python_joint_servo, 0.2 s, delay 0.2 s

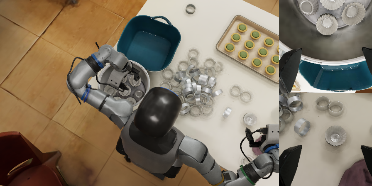R joints 5 -54 -49 -2 11 47 86, 220 -343 119, 67 41 -62, 47 -88 -7, 82. L joints -83 108 -59 -20 -7 -72 -78, 185 204 147, 20 -9 -98, 13 99 -6, 82. Camera -187 -41 1183, 29 15 -94, 47 -88 0
right.servo_j([0.093, -0.947, -0.852, -0.038, 0.198, 0.812, 1.505])
right.gripper.move(0.082)
left.servo_j([-1.451, 1.882, -1.036, -0.341, -0.115, -1.262, -1.370])
left.gripper.move(0.082)

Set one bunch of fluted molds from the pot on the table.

left.servo_j([-1.344, 1.685, -1.066, -0.316, 0.233, -1.279, -1.161])
left.gripper.move(0.064)
